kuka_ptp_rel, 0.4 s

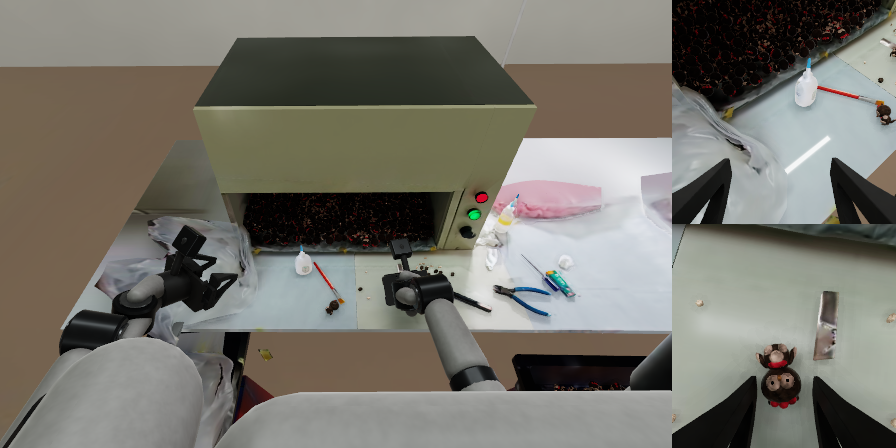R joints 15 -2 -11 -95 -10 46 -2, 528 -90 17, 60 10 -80, 18 -98 1, 35. L joints 34 48 25 -124 25 17 -41, 464 289 172, 69 -52 -50, -61 -79 -3, 63. Torso joints 720. Base. Camera 66 57 717, 69 0 -72, 0 -100 -1

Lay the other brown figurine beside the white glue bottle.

R: PTP_REL {A1 -0.35, A2 -0.20, A3 0.20, A4 0.96, A5 -0.08, A6 -0.68, A7 -0.31}
R: GRIP(23.2)
L: PTP_REL {A1 0.64, A2 1.93, A3 2.26, A4 0.00, A5 0.86, A6 0.73, A7 -2.47}
L: GRIP(64.3)
